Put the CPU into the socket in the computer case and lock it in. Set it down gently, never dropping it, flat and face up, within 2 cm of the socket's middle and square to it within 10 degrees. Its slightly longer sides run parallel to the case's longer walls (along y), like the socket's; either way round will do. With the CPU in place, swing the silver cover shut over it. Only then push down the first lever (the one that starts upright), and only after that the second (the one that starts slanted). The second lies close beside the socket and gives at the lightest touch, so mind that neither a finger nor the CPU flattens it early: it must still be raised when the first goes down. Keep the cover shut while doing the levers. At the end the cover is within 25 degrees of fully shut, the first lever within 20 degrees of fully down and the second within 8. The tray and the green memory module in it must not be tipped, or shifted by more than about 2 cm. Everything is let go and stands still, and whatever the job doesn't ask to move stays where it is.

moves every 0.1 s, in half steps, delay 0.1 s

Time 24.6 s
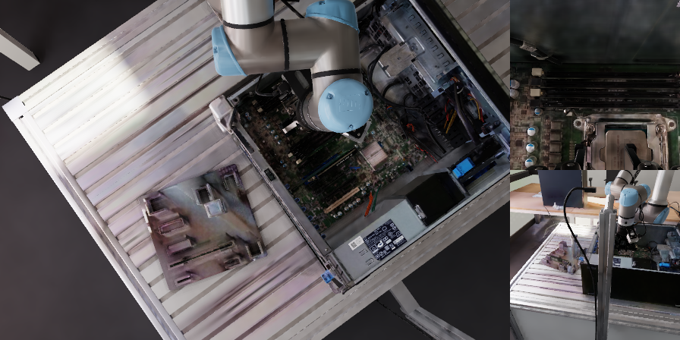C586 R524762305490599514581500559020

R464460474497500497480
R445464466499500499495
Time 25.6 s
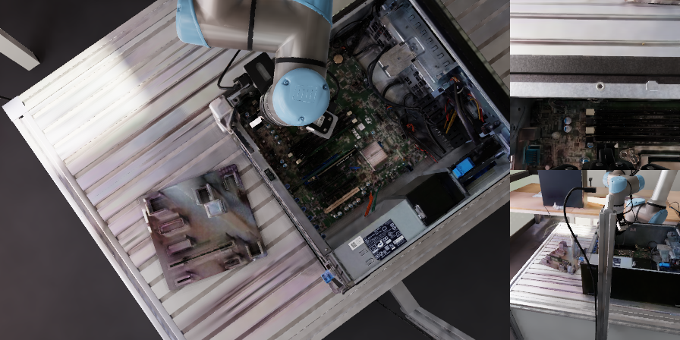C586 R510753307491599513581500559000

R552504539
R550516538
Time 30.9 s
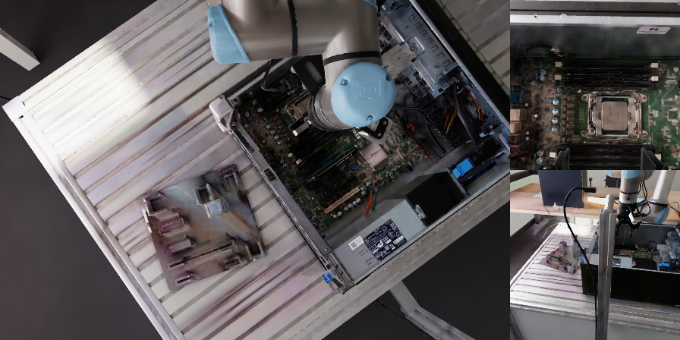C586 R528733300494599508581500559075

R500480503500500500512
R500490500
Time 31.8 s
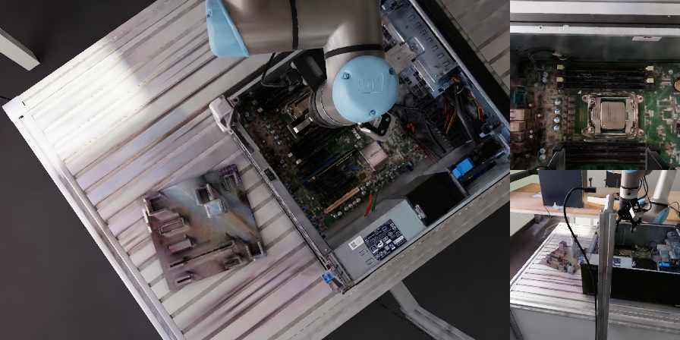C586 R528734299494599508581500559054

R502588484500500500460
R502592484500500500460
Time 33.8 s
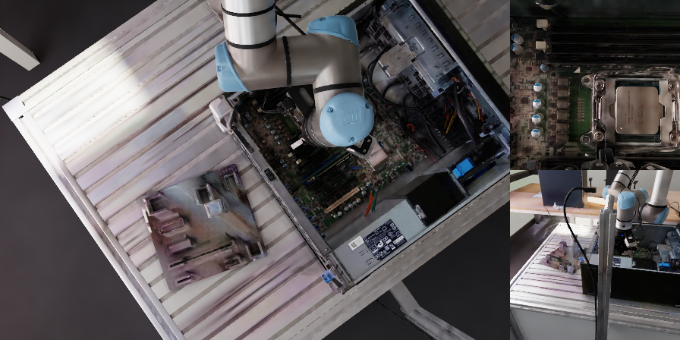C586 R529766295494599508581500559000

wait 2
R500490500
R500478500
R501444501500500500540
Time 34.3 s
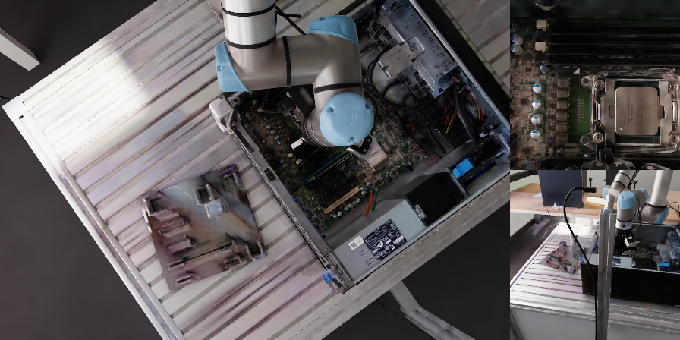C586 R529764296494599508581500559000

R501420501500500500540
R500388508500500500540
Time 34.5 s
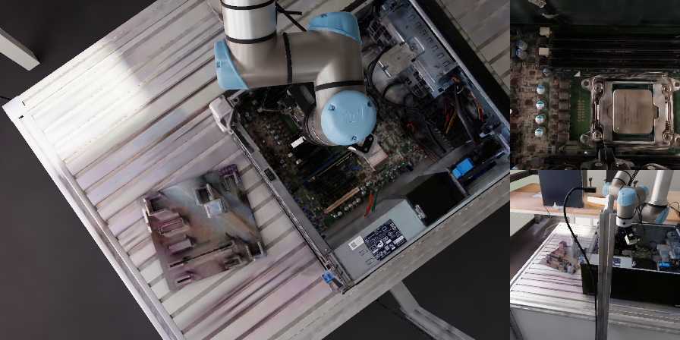C586 R529760296494599509581500559007

R498374516500500500540
R498378518500500500540
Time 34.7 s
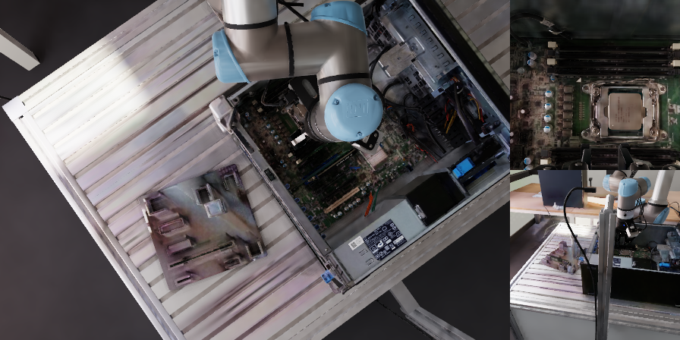C586 R528750297494599509581500559032

R498394516500500500540
R498428510500500500537
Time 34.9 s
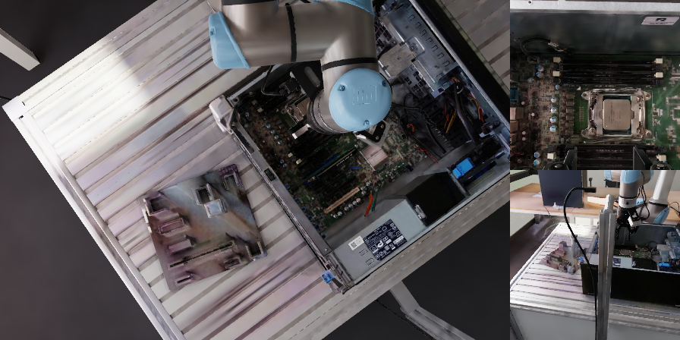C586 R528739299494599509581500559056

R498450507500500500524
R499478504500500500512
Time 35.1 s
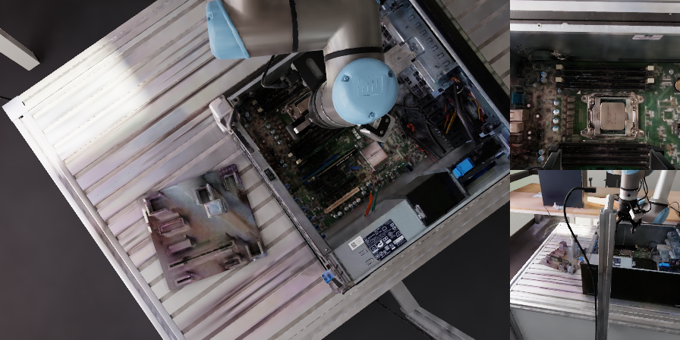C586 R528732300494599509581500559087

R499490501
R500498500
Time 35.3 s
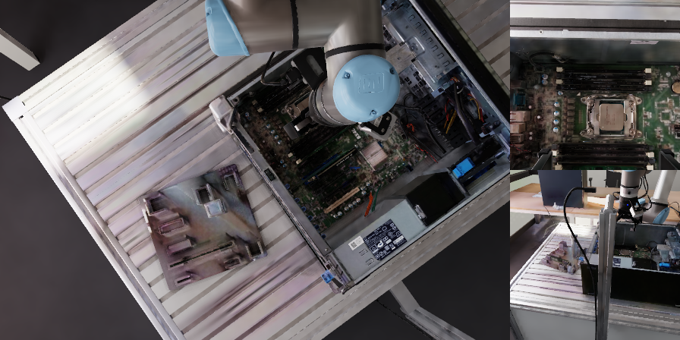C586 R528731300494599509581500559087

hold
hold
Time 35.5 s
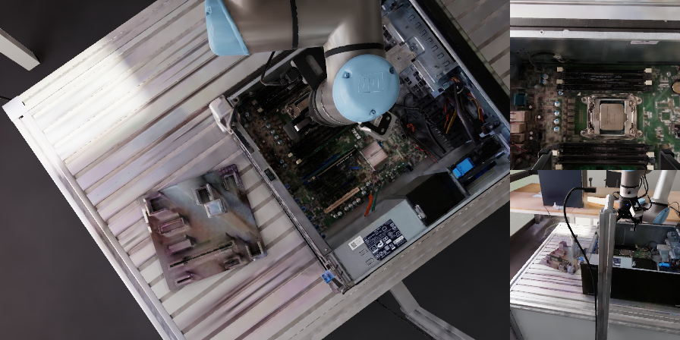C586 R528731300494599509581500559087

hold
hold
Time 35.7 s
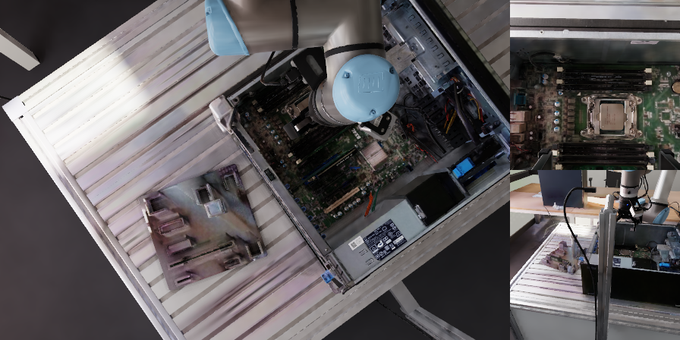C586 R528731300494599509581500559087

hold
hold
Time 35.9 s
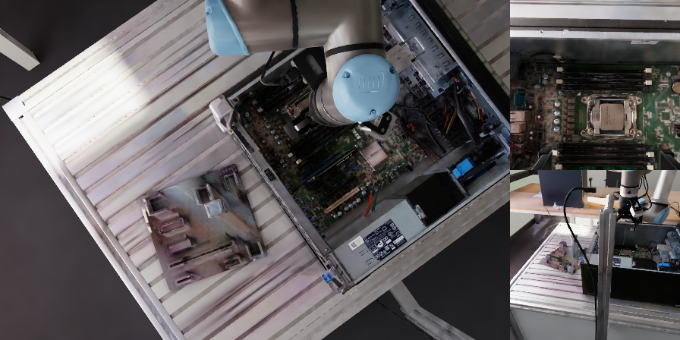C586 R528731300494599509581500559087

hold
hold
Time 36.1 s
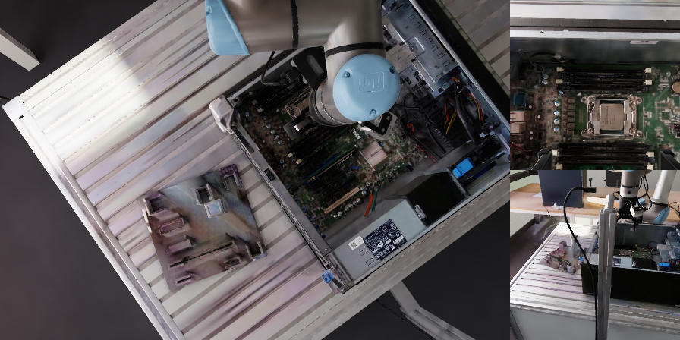C586 R528731300494599509581500559087

hold
hold
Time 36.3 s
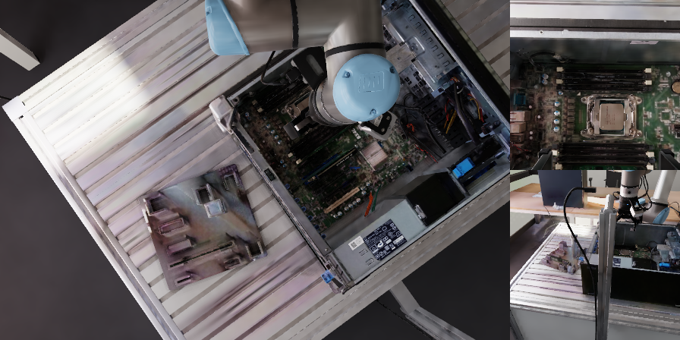C586 R528731300494599509581500559087

hold
hold
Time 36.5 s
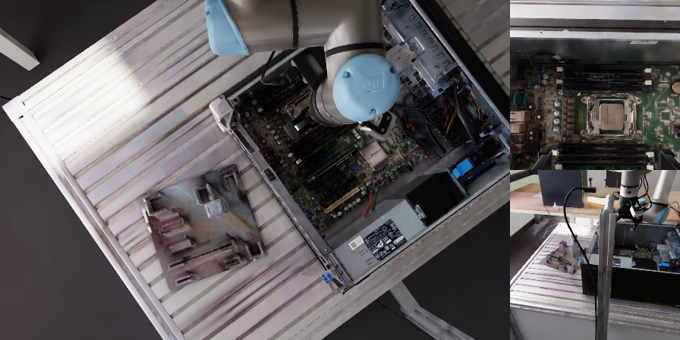C586 R528731300494599509581500559087

done
